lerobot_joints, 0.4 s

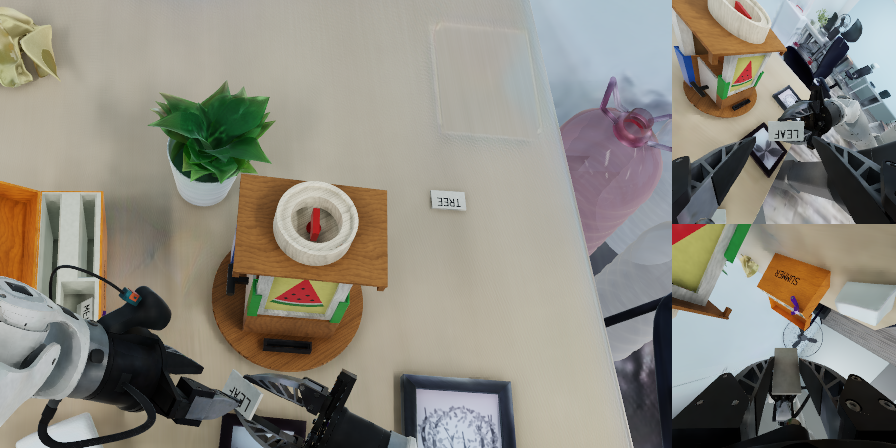R joints -121 -86 75 -130 151 16 -43, 284 82 221, 50 86 0, -72 42 -54, 31. L joints 106 36 -84 -123 -108 19 -43, 289 128 249, 0 -79 -62, -69 -44 57, 72. Camera 11 193 1170, 45 -21 -87, -9 -98 19
{"right_j1.pos": -121.3, "right_j2.pos": -85.5, "right_j3.pos": 74.6, "right_j4.pos": -130.3, "right_j5.pos": 151.3, "right_j6.pos": 16.0, "right_j7.pos": -43.5, "right_grip.pos": 39, "left_j1.pos": 106.5, "left_j2.pos": 35.8, "left_j3.pos": -84.4, "left_j4.pos": -122.7, "left_j5.pos": -108.3, "left_j6.pos": 19.0, "left_j7.pos": -42.5, "left_grip.pos": 90}

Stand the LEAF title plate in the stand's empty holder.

{"right_j1.pos": -121.3, "right_j2.pos": -85.5, "right_j3.pos": 74.6, "right_j4.pos": -130.3, "right_j5.pos": 151.3, "right_j6.pos": 16.0, "right_j7.pos": -43.5, "right_grip.pos": 0, "left_j1.pos": 101.7, "left_j2.pos": 30.7, "left_j3.pos": -75.4, "left_j4.pos": -126.1, "left_j5.pos": -106.9, "left_j6.pos": 11.7, "left_j7.pos": -39.9, "left_grip.pos": 90}
